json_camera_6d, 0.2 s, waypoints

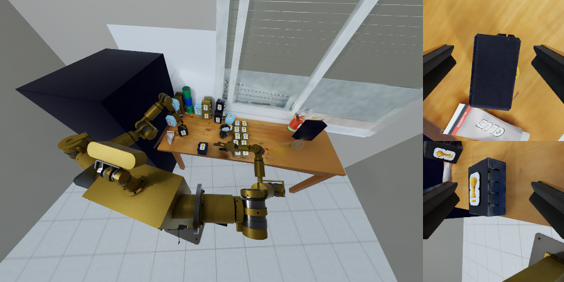R 49 54 1105, -70 0 72, 61 51 60, 76. L -288 -159 1235, 24 48 84, 40 74 -54, 80. Camera 1031, 0 -59 -80
{"right": {"position": [0.049, 0.054, 1.105], "rotation": [0.367, -0.858, 0.359, 0.614, 0.513, 0.600], "gripper": 0.076}, "left": {"position": [-0.288, -0.159, 1.235], "rotation": [0.884, -0.467, 0.018, 0.403, 0.742, -0.536], "gripper": 0.080}}

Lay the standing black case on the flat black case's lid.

{"right": {"position": [0.049, 0.054, 1.105], "rotation": [0.369, -0.861, 0.350, 0.614, 0.509, 0.604], "gripper": 0.078}, "left": {"position": [-0.284, -0.148, 1.249], "rotation": [0.885, -0.465, 0.027, 0.405, 0.739, -0.538], "gripper": 0.015}}
